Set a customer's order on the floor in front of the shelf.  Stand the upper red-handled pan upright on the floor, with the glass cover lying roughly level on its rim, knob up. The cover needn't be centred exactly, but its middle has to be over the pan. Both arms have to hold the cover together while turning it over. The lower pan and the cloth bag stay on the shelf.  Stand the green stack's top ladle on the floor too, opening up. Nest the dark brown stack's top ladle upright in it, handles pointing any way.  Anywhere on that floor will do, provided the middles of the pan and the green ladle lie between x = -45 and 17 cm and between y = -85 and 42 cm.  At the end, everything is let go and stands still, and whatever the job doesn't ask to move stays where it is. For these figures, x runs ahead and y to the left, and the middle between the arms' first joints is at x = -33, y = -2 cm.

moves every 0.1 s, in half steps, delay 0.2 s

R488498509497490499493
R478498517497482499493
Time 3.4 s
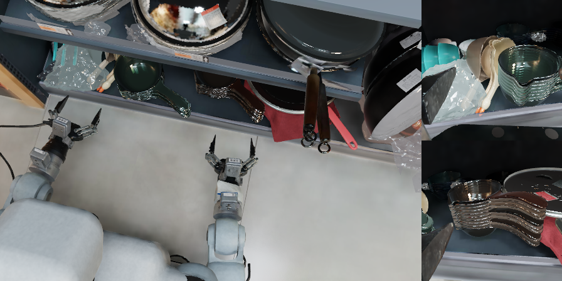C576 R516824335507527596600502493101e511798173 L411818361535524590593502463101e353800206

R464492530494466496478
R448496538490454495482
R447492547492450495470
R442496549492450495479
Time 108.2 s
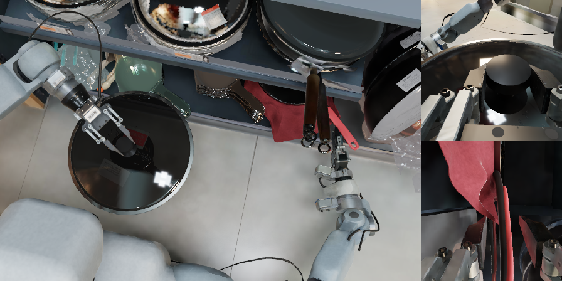C576 R597849345493511599496401511035e554793212 L452782314570529434431503428039e328768307

R489504534500498500500
R484504549
R484506555501496502500e507504548
R487506556e509500552
R494506553
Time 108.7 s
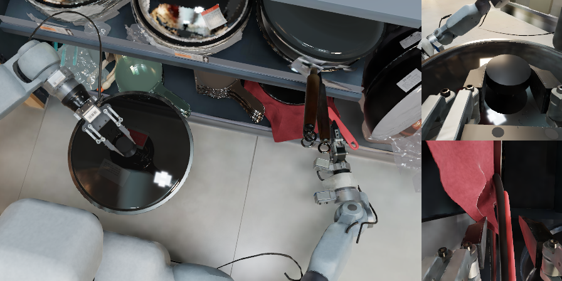C576 R594850355491510599496401510035e554794219 L452782314570529434431503428039e328768307

R497506544
R495506534
R497506516500500500465
R498504505500500500465
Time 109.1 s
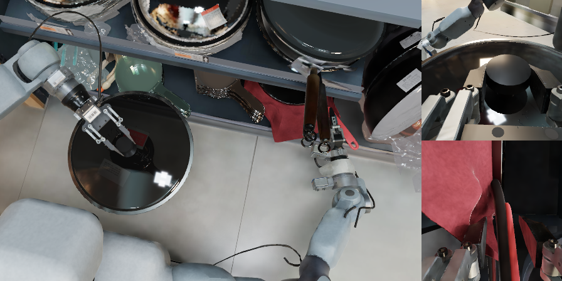C576 R594850363491510599496401510030e554795225 L452782314570529434431503428039e328768307

R498504501498500501476e506494500
R499496503500500500483e506492500
R497496503500500500483
R497496503502500499483
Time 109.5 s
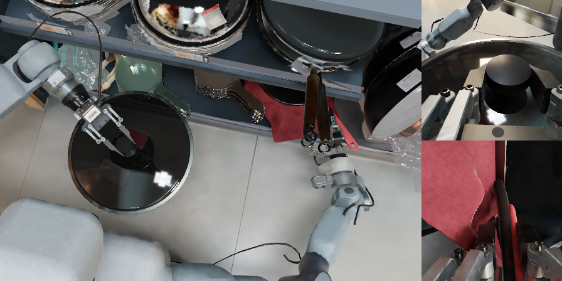C576 R594851363492511599496401511018e554795226 L452782314570529434431503428039e328768307

R497498503
R499498503
hold
R499498503
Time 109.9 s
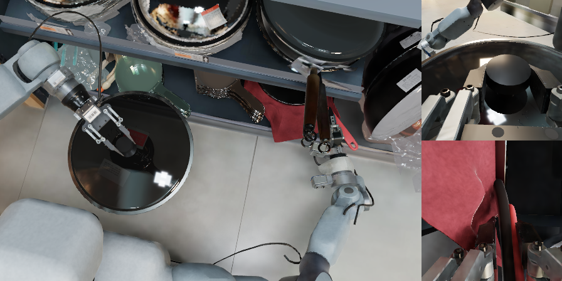C576 R594851363492511599495401511018e555794226 L452782314570529434431503428039e328768307

R498498501
R496498501
R496498501
R499498503
R499498503
R497498503
R496498501
R498498501
R498498501
R497484503
R497472503
R496456501
R494442502503502501490
R485424499505510502490e518468438
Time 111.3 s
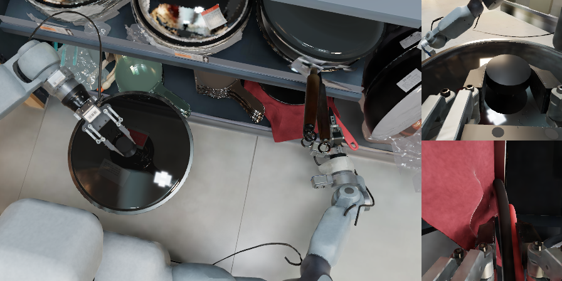C576 R593850362492513599495401513018e556793222 L452782314570529434431503428039e328768307

R474408499509516501490e515464426
R459404498509518501490
R451406495507518502490
R456412495509514501490
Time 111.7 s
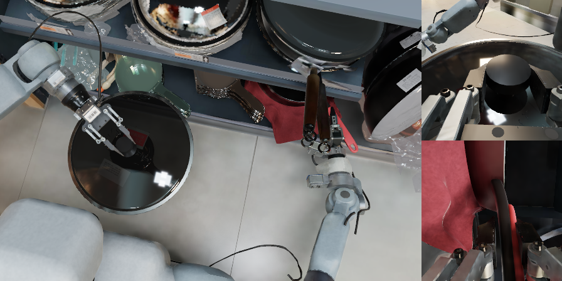C576 R591839359506515599497401515018e558787209 L452782314570529434431503428039e328768307

R463416499508512499490
R475434503506510500490
R481444505506506500490
R488458509509502501490
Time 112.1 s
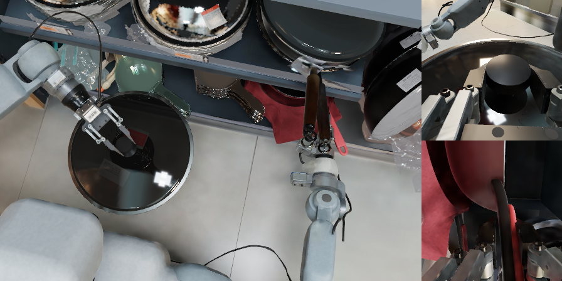C576 R586830357515514598498401515018e557784201 L452782314570529434431503428039e328768307

R496468508508500499490
R501472508506500500490
R503472507
R503472507506500500490
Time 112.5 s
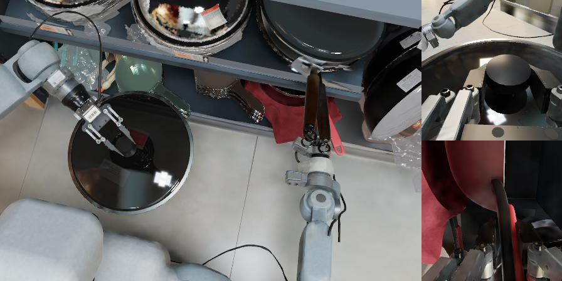C576 R584828357516514598499401514018e557783200 L452782314570529434431503428039e328768307

R501472508506500500490
R501472508506500500490
R501472508506500500490
R503472507506500500490
R503472507506500500490
R501478508
R500480506
R500480506
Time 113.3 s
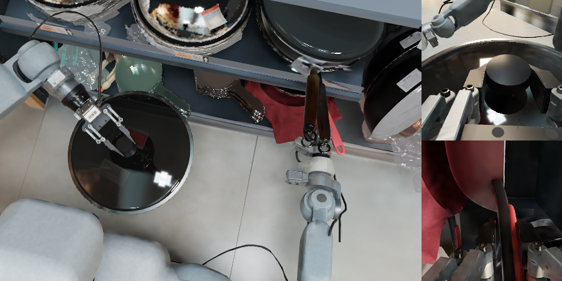C576 R585827357516513598499401514018e557783200 L452782314570529434431503428039e328768307

R500482506
R500482506
R500482506
R500482506
R500482506
R500486504
R499490503
R499494503
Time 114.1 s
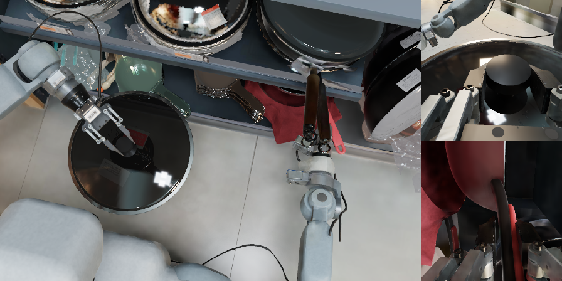C576 R585826357516512598499401512018e557783200 L452782314570529434431503428039e328768307

R501496502
hold
hold
hold
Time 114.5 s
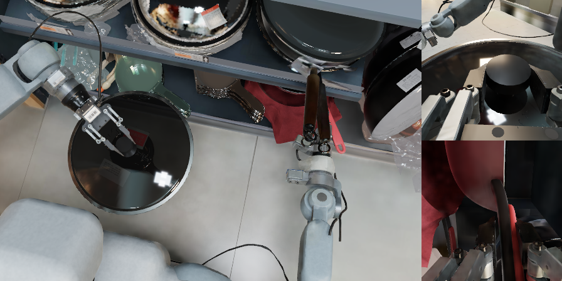C576 R585825358516511598499401512018e558782199 L452782314570529434431503428039e328768307

R505500485
R509500471
R518504444
R521506424
R528508404502500499490
R529510393
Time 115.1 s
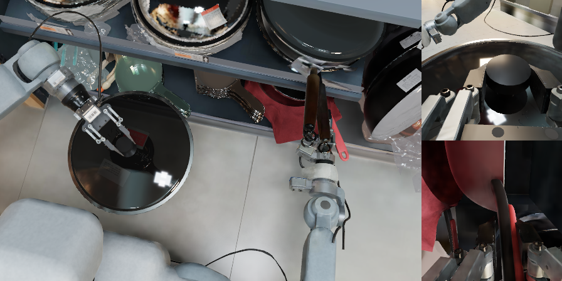C576 R588825348516510598499401511018e558778193 L452782314570529434431503428039e328768307

R521512385
R516512381
R497508377
R486508371
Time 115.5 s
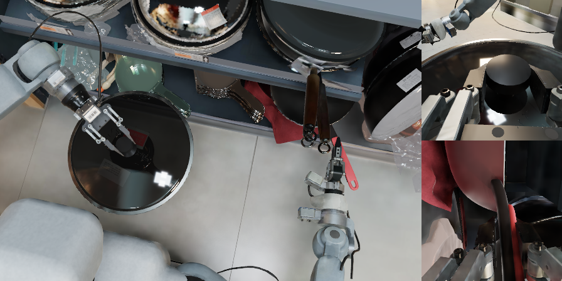C576 R592825323516509598498400509018e554766179 L452782314570529434431503428039e328768307

R474510367
R470508368
R469508371
R471510370
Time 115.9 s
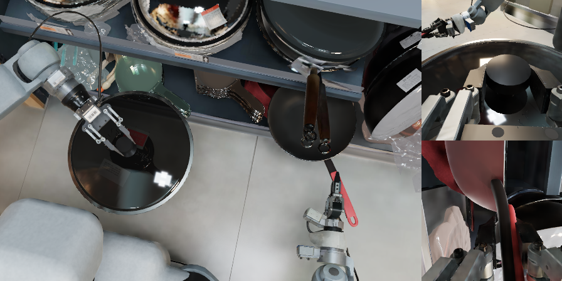C576 R588826301516509598498400509018e547758167 L452782314570529434431503428039e328768307

R465524372e457458458
R460536374498500501490e462468467
R451562390
R447582404495500504490
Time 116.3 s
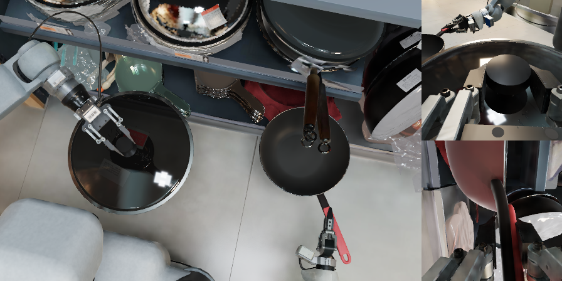C576 R581827277515507599497400508018e537752158 L452782314570529434431503428039e328768307

R445596433
R445602454496500501490
R444610476498498501490
R445612489
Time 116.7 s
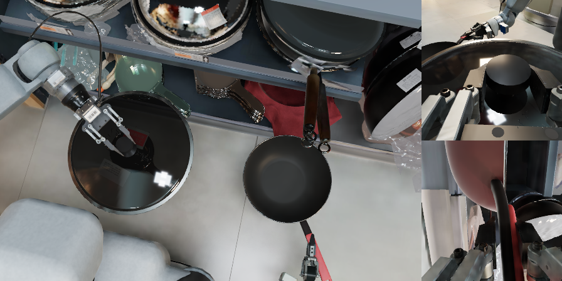C576 R569846263513508599497400509018e531761156 L452782314570529434431503428039e328768307

R446614499
R446614503497498503490
R444612504
R446610503
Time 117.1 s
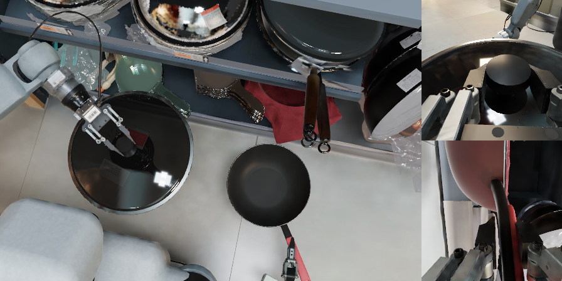C576 R559867264512508599498400508018e525778162 L452782314570529434431503428039e328768307

R455602500
R465592498496498501490
R480580497
R485578495
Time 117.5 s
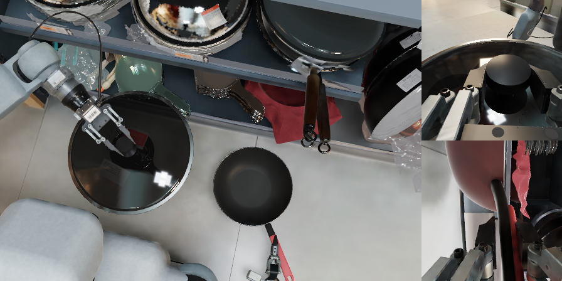C576 R552883266511508599498400508018e521791170 L452782314570529434431503428039e328768307

R490566491
R492556490
R494542489
R493534492
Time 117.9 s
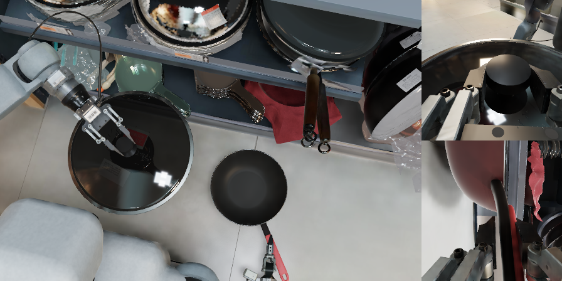C576 R551894266511508599498400508018e519801179 L452782314570529434431503428039e328768307

R491526493
R489524493
R488516492
R490510491
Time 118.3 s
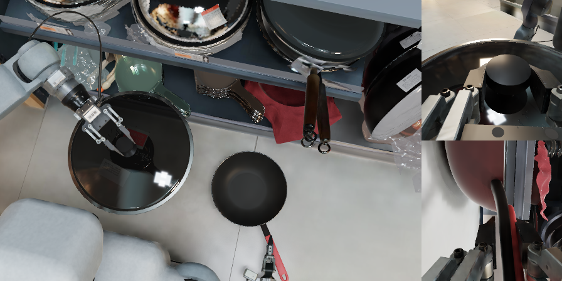C576 R551899266512508599498400509018e518805185 L452782314570529434431503428039e328768307

R491506493
R489506493
R489506493
R489506493
R489506493
R489506493
R492506495
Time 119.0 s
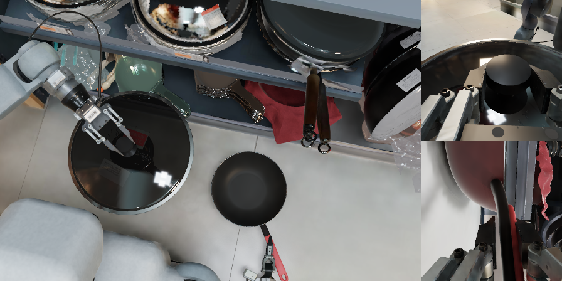C576 R551899266511509599498400509018e518805185 L452782314570529434431503428039e328768307

R494504496
R497504497
R497504497
R497504497
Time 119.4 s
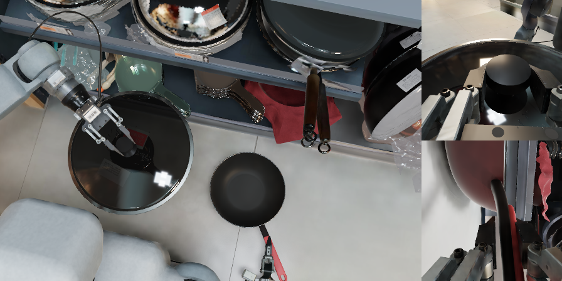C576 R550899265511509599498400509018e518805185 L452782314570529434431503428039e328768307

R497504497
R497504497
R499504496
R499504498
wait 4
R499502498499500498540
R499502498500500500540
R499504498500500500540
R499506496497500499527
R499506496497500499513
R499504496498500501506
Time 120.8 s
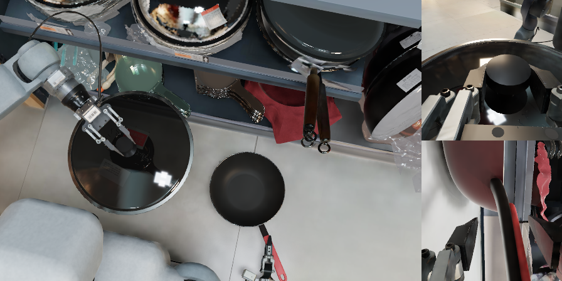C576 R550899265511508599498400508064e518806186 L452782314570529434431503428039e328768307

R500504496
R500504496
R500504496
R500504496
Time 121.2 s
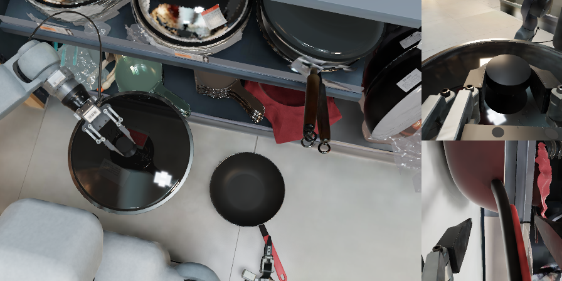C576 R550899265511508599498400508067e517806185 L452783314570529435431504428039e328769306

R485506482 L503516497500496500490
R469508467 L507530495500494500490
R450512450 L511562490499490503490
R442512442 L518584485499486503490e480502475
R449490438 L519608478498482505490e478506470
R459468436 L522620473498480505490
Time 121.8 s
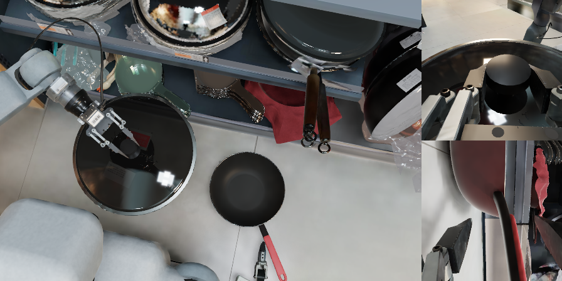C576 R540899257511508599498400508067e514803180 L456796313576530442438504421039e325771302

R477440443 L523624470497478503490
R487424454 L522622468497480503490
R494436468 L525620469497480503490
R493456481 L527620471499480503490
